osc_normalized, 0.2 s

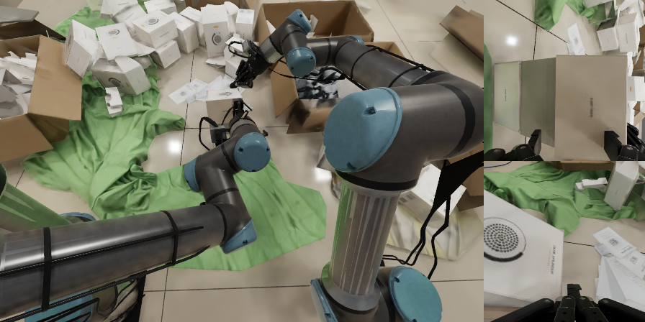R 700 8 168, -4 67 -74, 99 13 6, 0. L 519 -3 202, 80 9 -59, 58 7 81, 73. Camera 69 1 751, 46 -2 -89, -3 -100 1

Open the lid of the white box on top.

[-0.001, -0.003, 0.000, 0.000, 0.000, 0.000, 1.00, 0.044, 0.004, 0.053, 0.005, -0.053, -0.001, -0.68]
